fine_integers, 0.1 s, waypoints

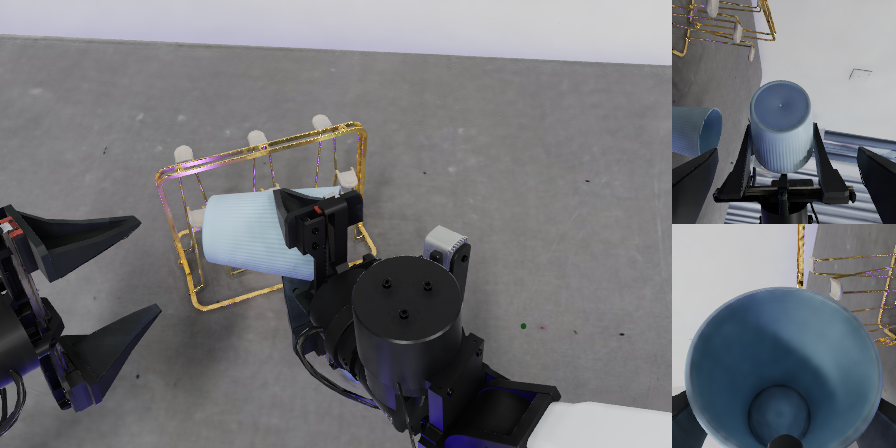R 289 29 217, 78 60 -16, -18 -3 -98, 72. L 228 133 232, 73 -67 -13, 18 0 98, 88. Camera -39 -49 622, 65 7 -76, 11 -99 0
28927,2881,21702,-15525,8572,-6029,7216,22775,13297,23175,15376,7946,5271,8780

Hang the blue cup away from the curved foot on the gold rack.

28965,2890,21764,-15627,8491,-6112,5626,22754,13044,23381,15367,7878,5275,8780
